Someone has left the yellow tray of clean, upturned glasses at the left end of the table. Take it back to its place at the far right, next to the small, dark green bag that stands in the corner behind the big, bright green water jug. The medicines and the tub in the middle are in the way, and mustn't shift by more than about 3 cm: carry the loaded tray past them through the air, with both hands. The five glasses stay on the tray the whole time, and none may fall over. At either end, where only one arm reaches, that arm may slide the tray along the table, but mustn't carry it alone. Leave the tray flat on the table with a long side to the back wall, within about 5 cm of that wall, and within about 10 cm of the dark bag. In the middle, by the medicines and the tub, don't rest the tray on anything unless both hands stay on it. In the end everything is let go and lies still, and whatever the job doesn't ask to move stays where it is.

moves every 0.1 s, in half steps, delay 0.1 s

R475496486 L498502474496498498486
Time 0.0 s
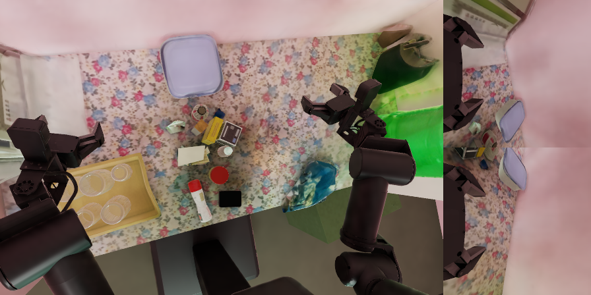C575 R611657302468559574592502538107e615621179 L447655277510558581599499489107e476621156

R452494472496500500500 L496502448494496496486
R435496463492498501491e504498472 L492504431490492495476
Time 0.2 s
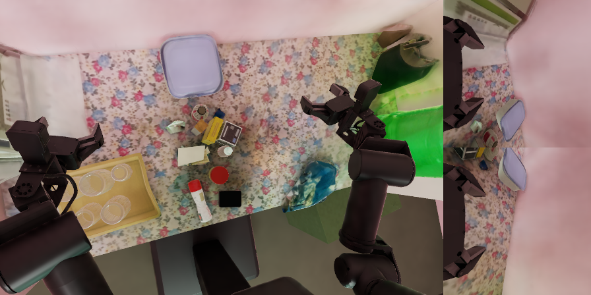C575 R608656301468559574592502538107e614621178 L447655274510559580599498489100e476621154

R435492465494498500491e514496475 L492508429489492493483e481484442
R437494463494496498482 L494506431489492493476e474482444
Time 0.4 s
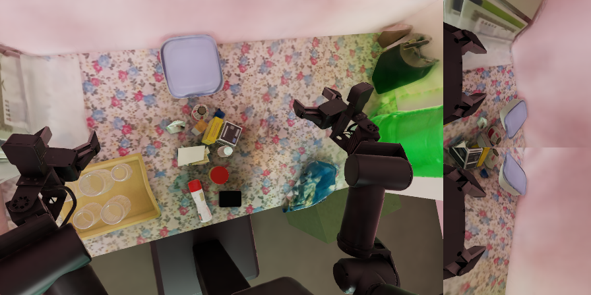C575 R602656298468561573593503538102e614621175 L446655268509561579600495492087e476620149

R433496462492498499488 L486508427484490497484
R433494464490498501482 L490506429485490493476
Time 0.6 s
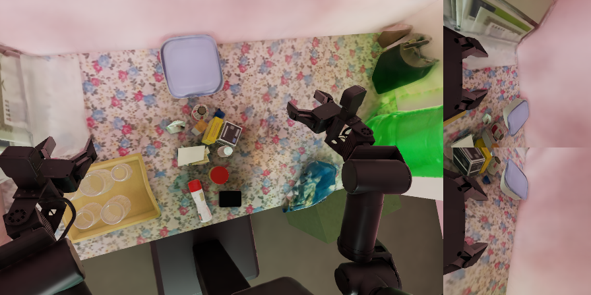C575 R596655294468563571592503538092e614621173 L445655261508564576600493496073e474618144

R431492466492498501488e508498497 L492504431485490491484
R432494468492498499482e512498499 L490504431485488491476e491484461
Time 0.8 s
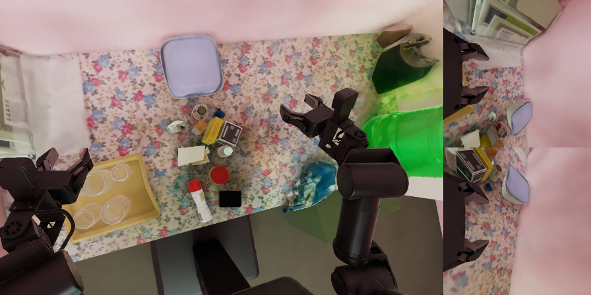C575 R589655291468565568592505538082e612621173 L444656254507568573599490500060e475618141

R437496465490496497488 L489504433485488491484e489484463
R431494466490496501482 L482506428482490495476
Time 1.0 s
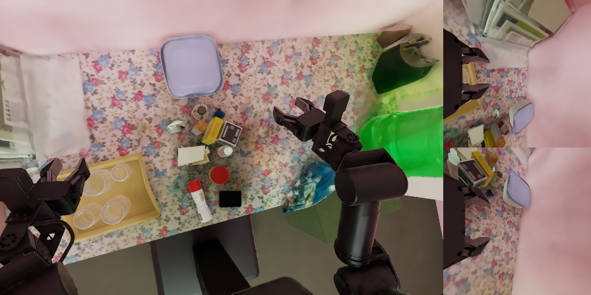C575 R583655287468568566592506538072e613621173 L444656248507572570599486505047e474616138

R430490472492498501488 L486504431485488493483
R430492472492498501482e481504510 L485504433487488493481
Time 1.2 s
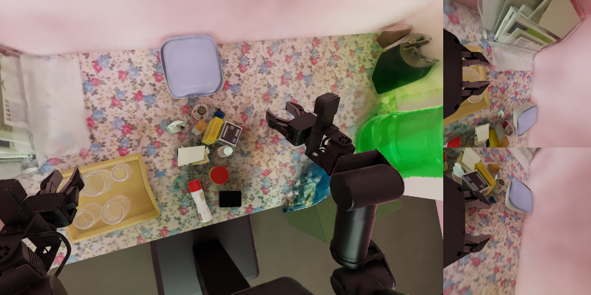C575 R576654284468571563592507539062e610621173 L442657241506575565598484509033e474615135

R428492472492498501488e481502512 L483504432487490491489
R434492475492498499482 L481506432487490491494e488482469
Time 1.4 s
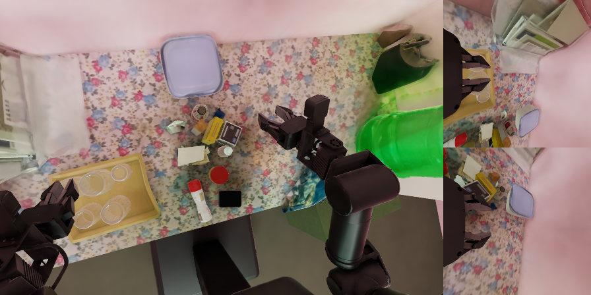C575 R570654281468573561592509539052e608622174 L441657234506578562597481514023e474614132

R430492474492498501488 L477506434486490495500
R428492474494498502482 L473510432486492497500
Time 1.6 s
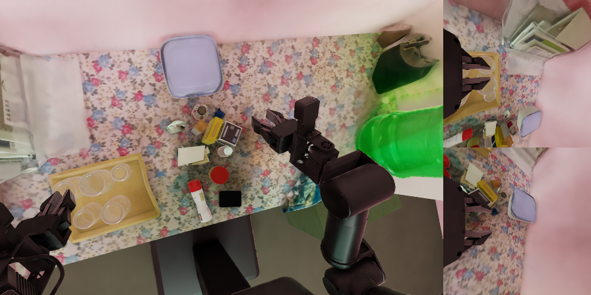C575 R563654278468575558592510539042e605622175 L440658228507581559596479518020e474613130

R428494474494498502488 L479510434490494495500
R438494477494498500484 L481516438492494495500
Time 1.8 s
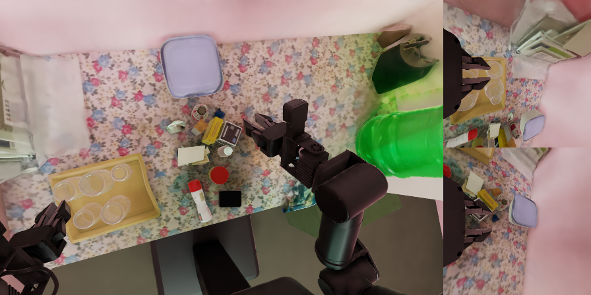C575 R556653275467576556592511539032e602622176 L437659221507583556595478521020e473611127

R451496484494498500489 L484518447496496498500
R459498487496498500493 L489518457e499472462
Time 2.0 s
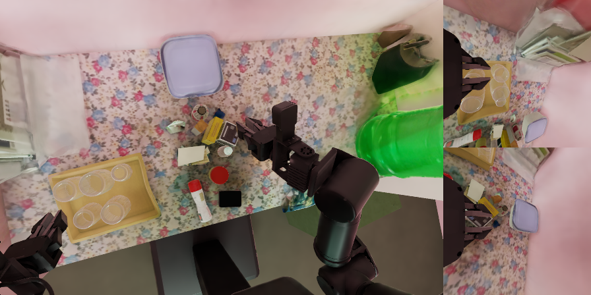C575 R550653272467577554591512539022e602622177 L435660216507584554595478523020e474609123

R478500494 L494512471e490478471
R480500494 L492512473
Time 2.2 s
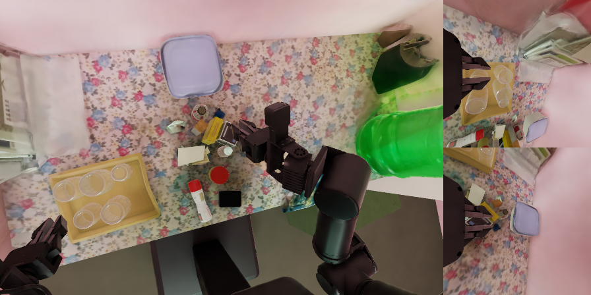C575 R547653271467578553591512539018e601622179 L435661213507583555594477523020e474606120

R478498494 L494512479
R477498492498500502500 L496514478
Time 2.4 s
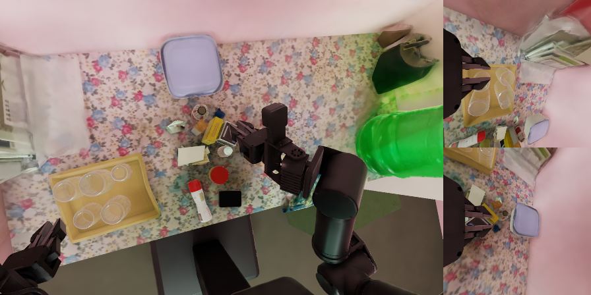C575 R545653271467578553591512539018e601622179 L434662211507584554595477523020e474605118

R480498494 L495512482
R486500497 L497512484e489482483
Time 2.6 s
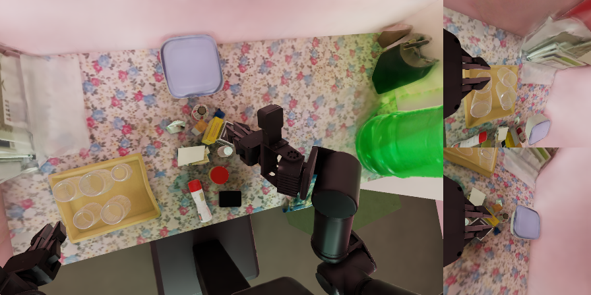C575 R543653270467579552591513539018e601622179 L434663210507584554595477523020e474604117

R484500497 L497510486e485480483
R482500495e507500513 L494510479
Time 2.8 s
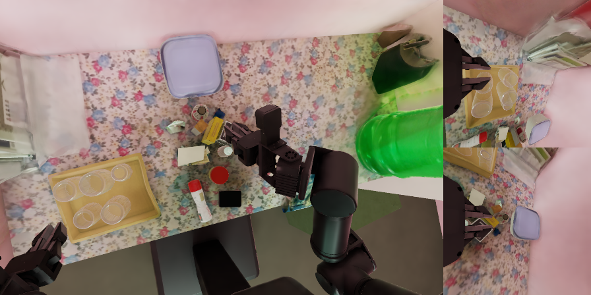C575 R542653269467579552591513539018e601622180 L434664209507584555594477523020e474602115

R484498495498500500500e509500517 L495510484
R494502500 L497508490
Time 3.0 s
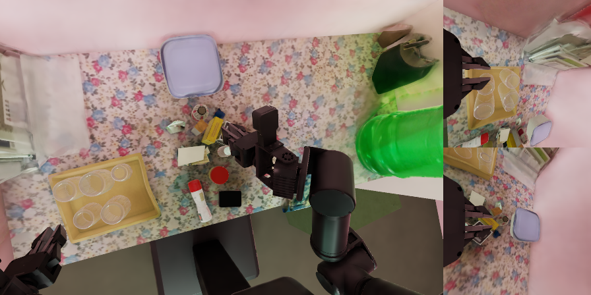C575 R540653269467579552591513539018e601622180 L434665207507584554595477523020e473601114

L498504494
hold
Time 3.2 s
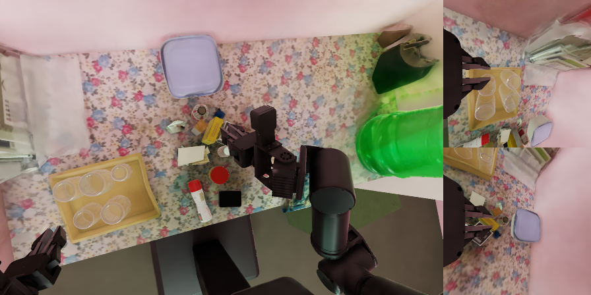C575 R539653268467579552591513538018e602622181 L433665207507584554594477524020e473601113

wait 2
R479500490 L500522500
R457502480498500500500 L498542504
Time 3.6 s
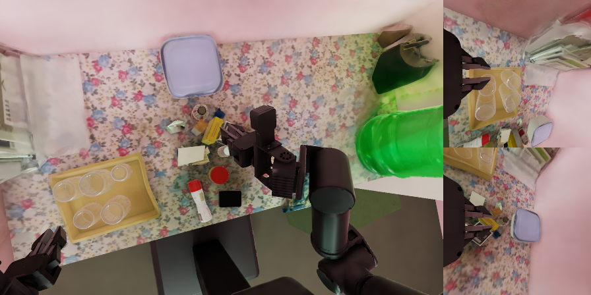C575 R539653269467579552592513538018e601622181 L433666206506584554595478524020e473601113

R442502471 L504556502498498498500
R442504473496498500500 L504556504
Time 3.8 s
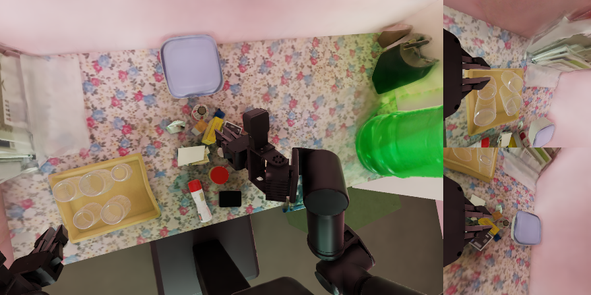C575 R534653266468579551592513538018e600622181 L433671206506584554594478524020e473601114

R440504473494498500500e496500522 L506556504e488500505
R442506475 L506554502e484498505
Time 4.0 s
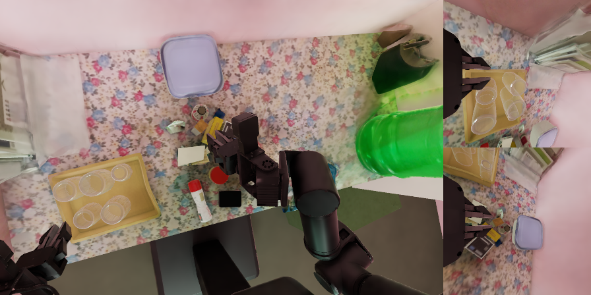C575 R529653264468580550592513538018e599622182 L433676207506584554594477525020e473602115

R446508477496498500500 L504548496
R442508473494498502500e494498524 L506544497
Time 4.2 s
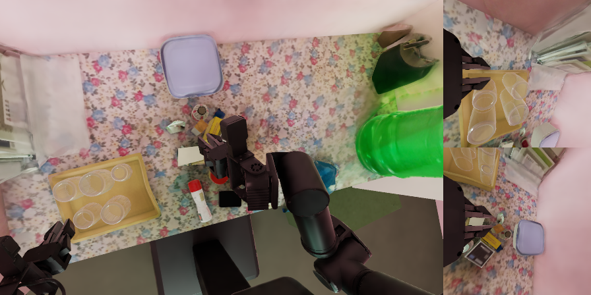C575 R523654261468581549592514538018e598622185 L433681207506584554594477525020e472602115

R442510475494500502500 L504534502
R448514476 L504526504
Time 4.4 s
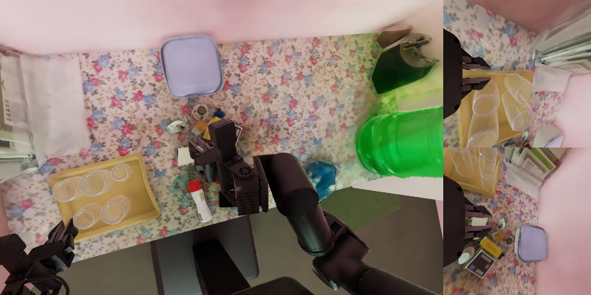C575 R518655259467582547592515537018e597622186 L434685207506584554594477525020e472602116

R444514471496498500500 L510514503500498500490e490494497
R444516471494498500500e493496534 L516504501500498500490e493490491
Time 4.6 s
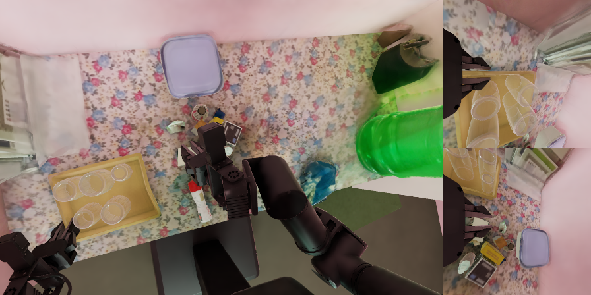C575 R513657256468583546592515537018e596622188 L434687207506584554594477525018e472603116

R446518474e493496536 L523502494498498500493
R452522476496498498500 L529500494500496500500
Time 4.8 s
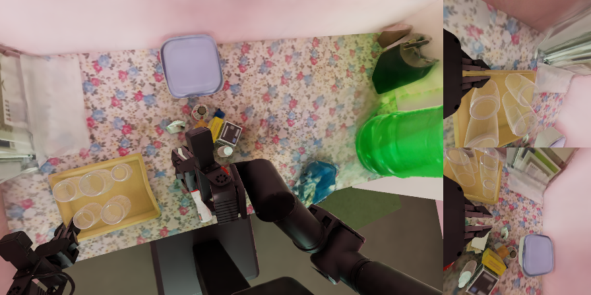C575 R507658254467584544592517536018e595622191 L435688207505584554594478526011e471602115

R452528474 L537502495500496498500
R452530476496498502500 L536502497500496498500e509490487
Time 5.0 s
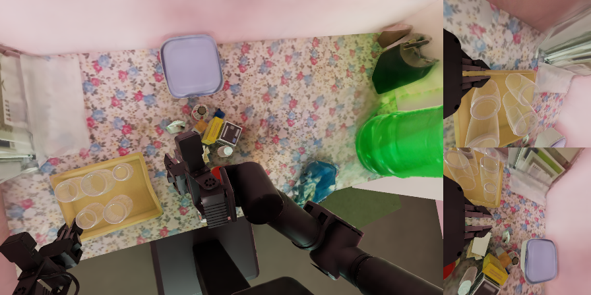C575 R502661251468585543592516536018e594621193 L437688206503584554594479528011e473602114

R458536474 L530502498e499486486
R466534479e494494530 L526500496500498496500
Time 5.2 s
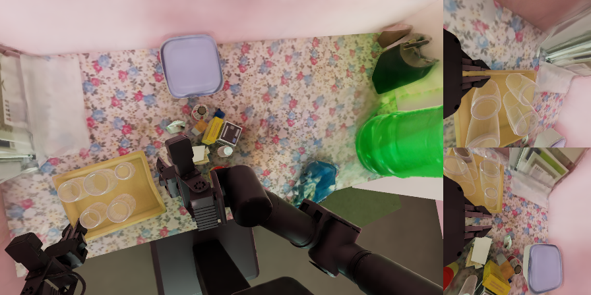C575 R498664249467585542592517536018e593621196 L439688206502584554593479530011e474601113

R477524486498500498500e498494530 L518500497
R487524493 L514500499500500498489e487490493
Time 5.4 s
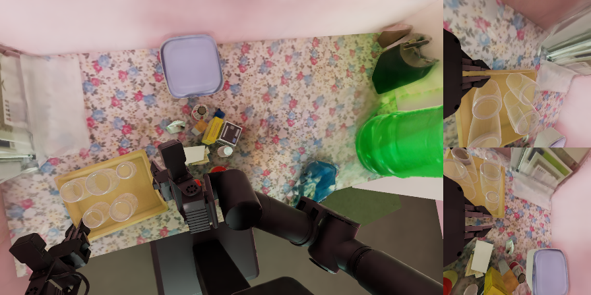C575 R495667247467585541591518536018e592620198 L441688206502584554593478530011e474600112

R488524495 L510500501500500498489e478486494
R489522489 L510502501500502498494
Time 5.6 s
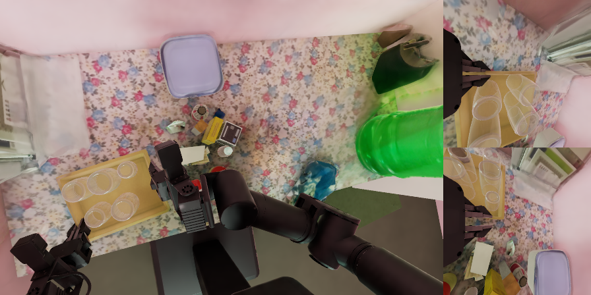C575 R494670246468586541592517536018e592620199 L442688206502584554593478531006e474599112

R491516491e506494525 L506502500500502498495
R492510495e508494531 L506500500500502498495
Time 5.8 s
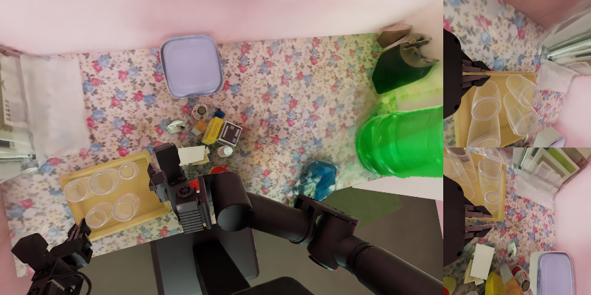C575 R492672245468586540592518536018e592620200 L442688206502584554593478531006e472599112

R500510502 L506502500
R498512498 L506502500e480490496
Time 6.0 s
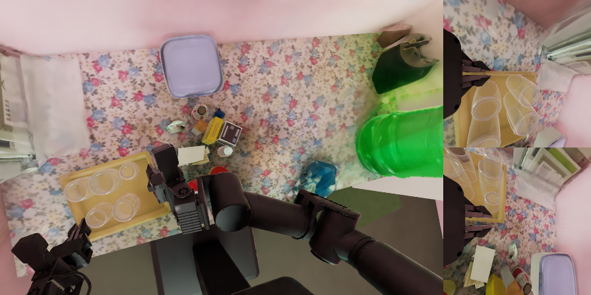C575 R492673245468586541592517536018e592619203 L442688206502584554593478530006e472598112

R496514496 L504502500e478488496
R496514496e504494520 L504504498
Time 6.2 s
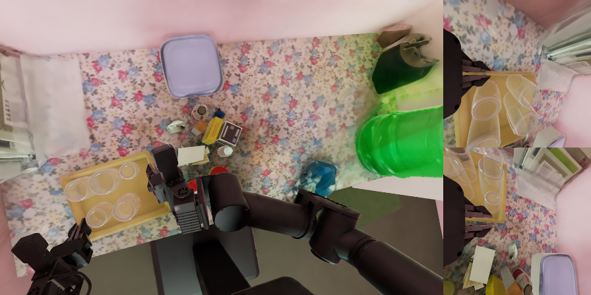C575 R492674245468586541592517536018e592619203 L442688206503584554593478530006e471598111

R496508496e506494525 L502504498
R502504504 L502504498
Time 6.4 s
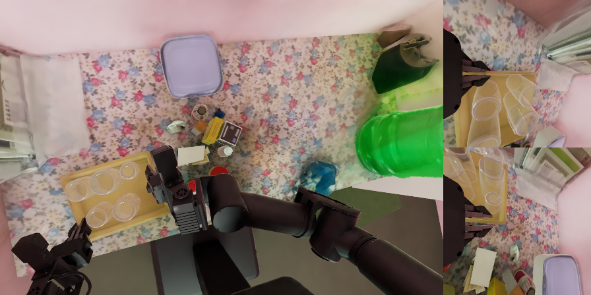C575 R491675244468586540592518536018e592618204 L442688206503584554593478530006e470597111

hold
hold
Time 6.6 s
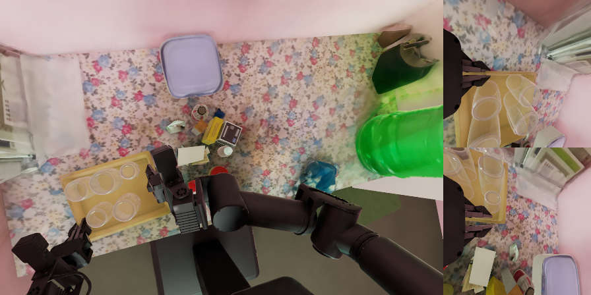C575 R491676244468586541592517536018e593618206 L442688206503584554593478530006e470597111

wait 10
R498518500
R498538500500504500500
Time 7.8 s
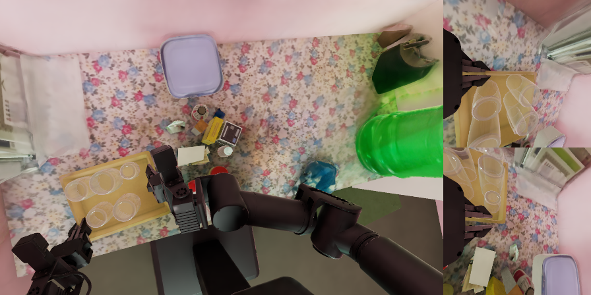C575 R491676244468585541592517536018e592618206 L442688206503584554593478530006e470597111

R498542498
R497540492
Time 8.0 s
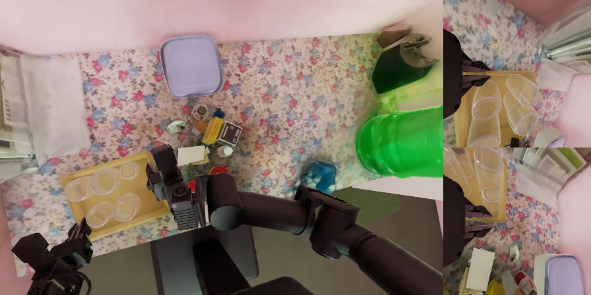C575 R491680245468585541592517535018e591618205 L442688206503584554593478530006e470597111

R495530494e493496509
R495526494e493494513 Le482490499
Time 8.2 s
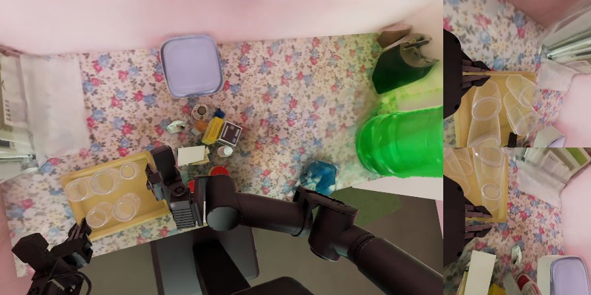C575 R491684244469586541592517534018e590618205 L442688206503584554593478530006e470597111

R496510502502498500482 Le482490499
R498502500502500500482 L502504498
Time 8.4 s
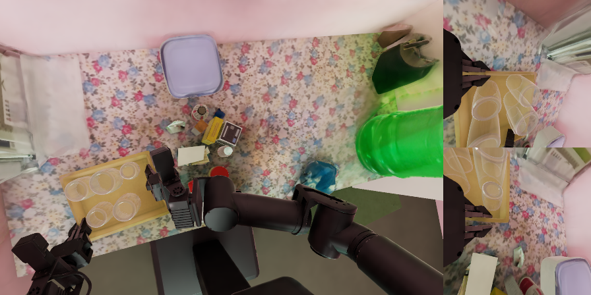C575 R490686244468586541592517535014e590617206 L442688206503584554593477530006e469597111

R500500500500500500490
R500500500500500500495 L498502496
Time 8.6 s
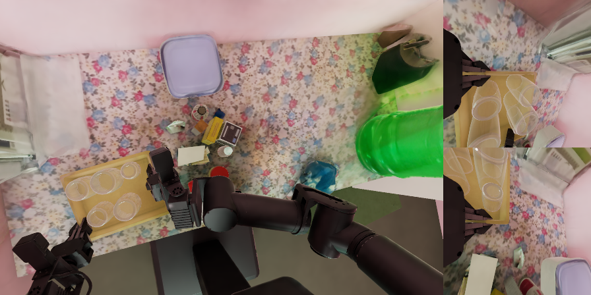C575 R490686244468585541592518535005e590617207 L443688206503584554593477530006e468596111

R500500500500500500495 L498502496
R500500500500500500495 L500502498
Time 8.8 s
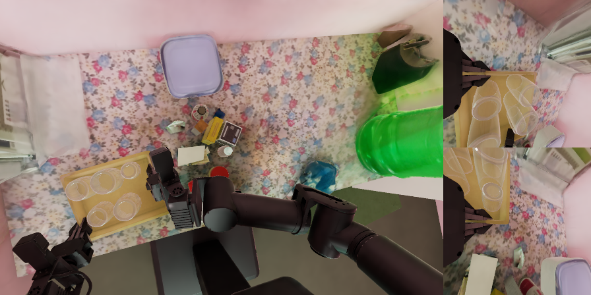C575 R490686244468585541592518534005e590617207 L443688206503584554593477530006e468596111

R500484502 L498486498
R500468502 L498468500
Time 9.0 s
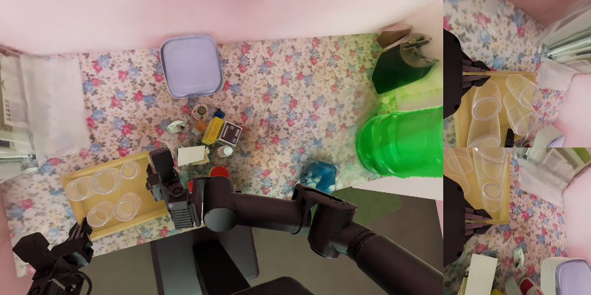C575 R490686244469586541592517534005e590617207 L443688206504584554593477530006e468596111

R497440510 L493440509
R494420522 L490418521
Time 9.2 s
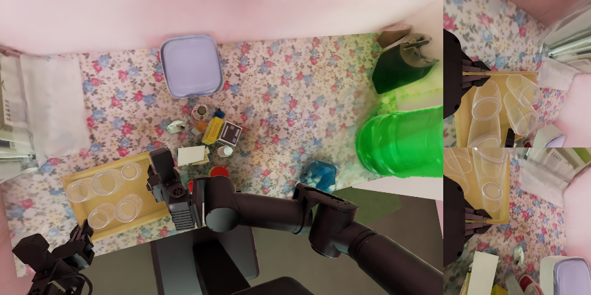C575 R491683243470586540592516534005e591617207 L444685205505585553592476530006e468595110

R493410532 L489408531
R497410536e509484543 L491408537
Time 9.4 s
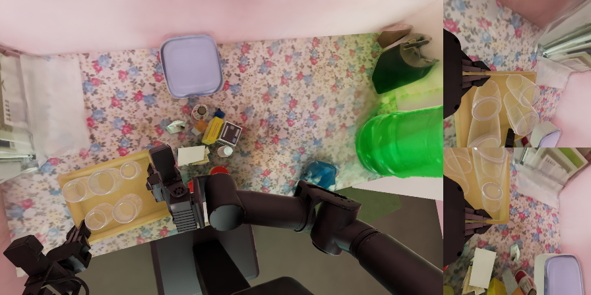C575 R491676245470586540592516534005e592617209 L444677207505585552592476531006e467594109

R498442528e507486535 L492442527
R494472520 L488472519506500504494
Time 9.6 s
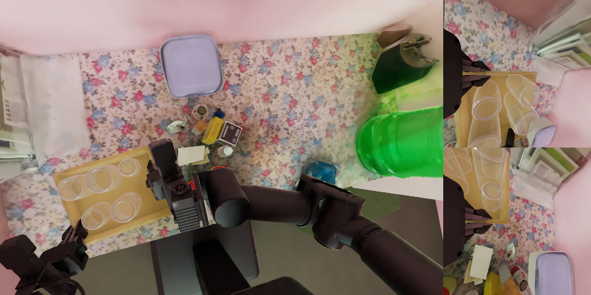C575 R491669248469586540592517534005e593616212 L444670209505585552592476530006e467594110

R496492504 L492492505
R496492504 L492492505
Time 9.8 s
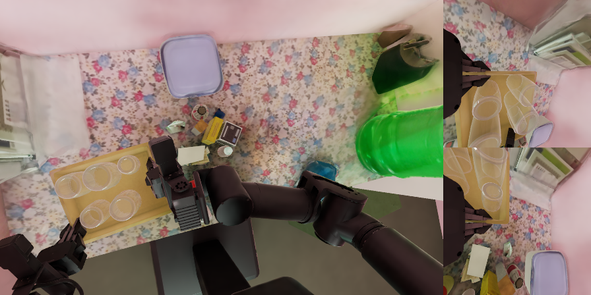C575 R491667249469586541592517535005e593615214 L444669210504585553592476530006e467594110

R496492504 L490492505
R496492504 L490492505
R498494504 L492492505
R498496502 L494496503
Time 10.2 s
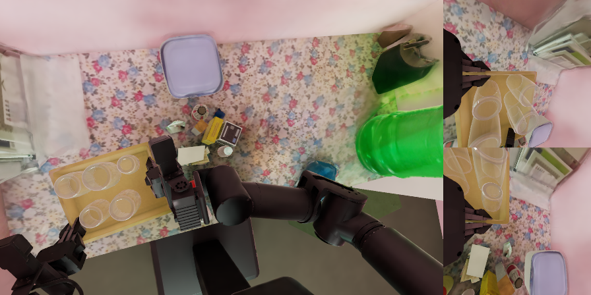C575 R491667249469586541592517535005e593615214 L444668211504584554592476530006e467594110

L494498502
L494498502
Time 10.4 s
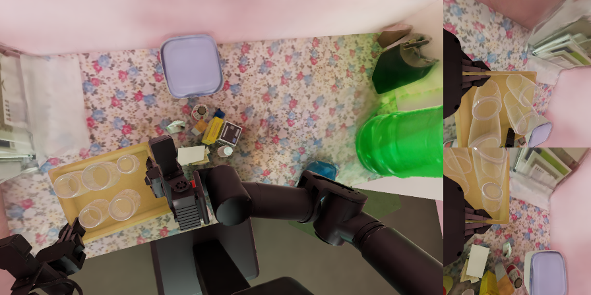C575 R491666249468585541592517535005e593615214 L444668211504584554593477530006e467594110

L496500500
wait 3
R515482515 L509482517
R528464528500504500495 L521464534498502500494
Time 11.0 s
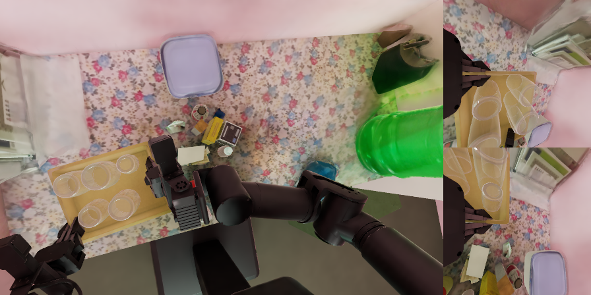C575 R491666249468586541592518535006e593615214 L444668211503584553593477530006e467595110

R541456543504506500494 L532452551502506500495
R545458542502506498494 L536454553504506500495
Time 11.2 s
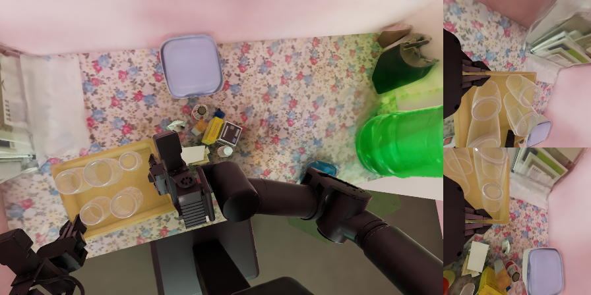C575 R494662252468586541592518533006e595614216 L446664214504585553593478530006e467597113

R553464540502506498495e546486530 L546460550502506500495
R557466539502506500495e552484530 L548462548502506500495e489526537
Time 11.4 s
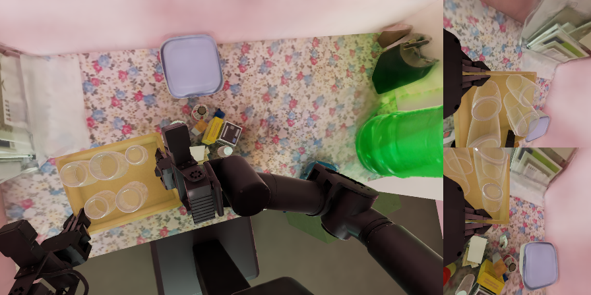C575 R498658255470586541593518532006e599614218 L450660218504585552594478528006e466601116

R563472537 L556468547504506498495e485520533
R565478533502504498495 L559474541502506498495
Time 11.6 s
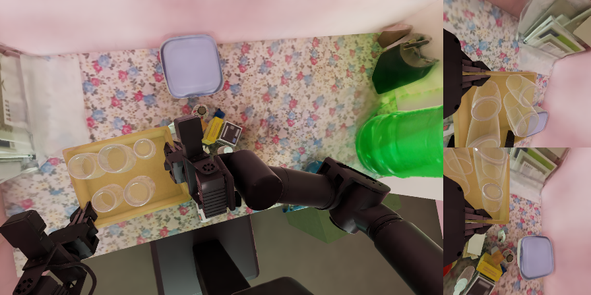C575 R504654258470585542594518530006e604612220 L455657223505585553594478527006e466604120

R570488530502506498494 L563482537
R572490528502506498494 L565484537502506498495e498518528
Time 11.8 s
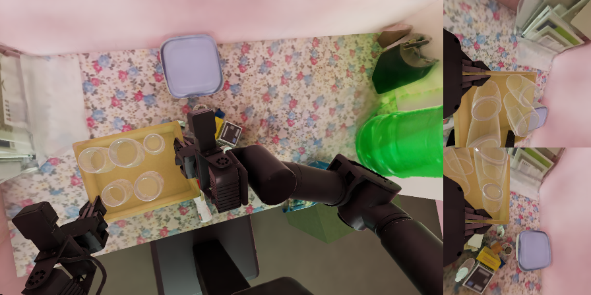C575 R510652261470585543594518529006e609611221 L460655226506585552594478525005e466606123

R576498522 L570490532502506498495e487506517
R577502518500504498494 L570494526502506498495
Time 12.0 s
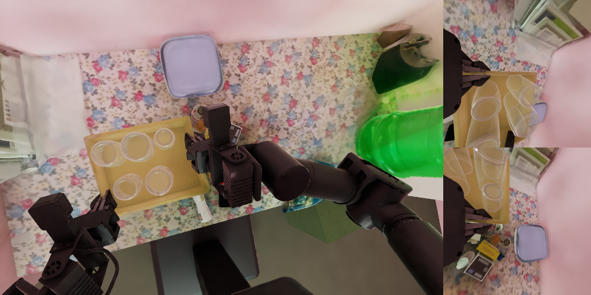C575 R516651264471585544594518528006e615610221 L466653229506585553594478524005e467608126

R577506516 L572498524
R577504518500506498494 L572498524502504500495e496510520
